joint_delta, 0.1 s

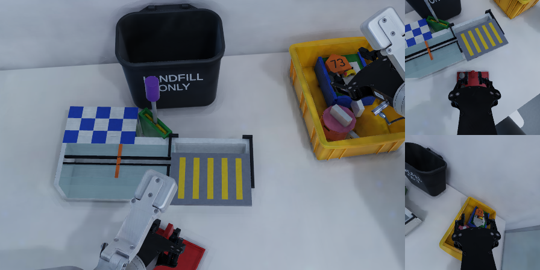R joints 79 57 -92 -76 63 15 6, 669 -293 166, 82 29 -49, 49 -81 33, 59. L joints -76 41 100 -121 -107 19 56, 425 31 76, 60 -30 -74, -45 -89 0, 28. Camera 203 -19 744, 51 -2 -86, -4 -100 0

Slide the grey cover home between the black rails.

R488538503424447475480501 L501501504503508501489501
